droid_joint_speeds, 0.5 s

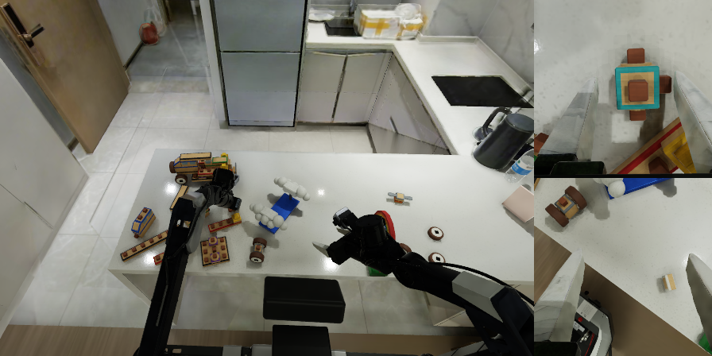R joints 35 88 -49 -1 0 -3, 314 -117 230, 62 45 -64, 59 -81 0, 78. L joints -13 147 -113 24 -1 5, 552 210 41, 47 -14 -87, -30 -95 0, 55. Camera -76 50 957, 64 2 -77, 4 -100 1

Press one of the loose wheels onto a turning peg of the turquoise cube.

[0.00, 0.00, 0.00, 0.00, 0.00, 0.00, 0.21, 0.00, 0.01, -0.01, 0.01, 0.00, 0.01, 0.44]
